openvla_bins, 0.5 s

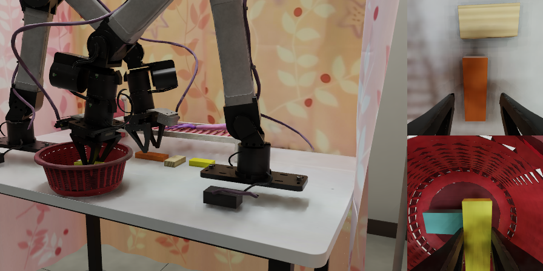R -231 56 806, -20 94 29, 44 -18 88, 28. L -139 26 1013, 17 98 11, -45 18 -88, 50. Camera 269, 1 -98 -20

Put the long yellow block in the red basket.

128 133 129 128 128 127 0 128 128 128 128 128 128 141
